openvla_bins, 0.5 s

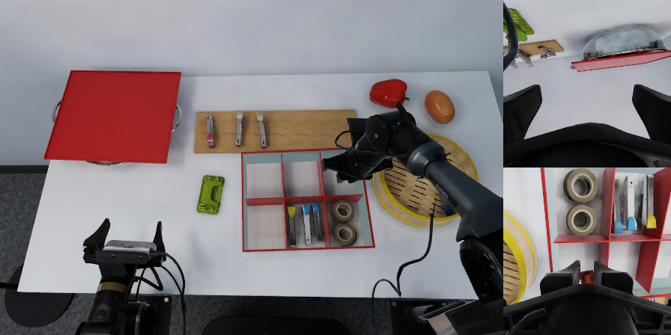R 209 21 798, -10 39 92, -99 0 -10, 19. L -243 122 733, 1 -71 70, -100 -6 -5, 100. Camera 854, -5 -38 -92

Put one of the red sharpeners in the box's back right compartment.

126 129 130 129 127 129 0 128 128 128 128 128 128 255
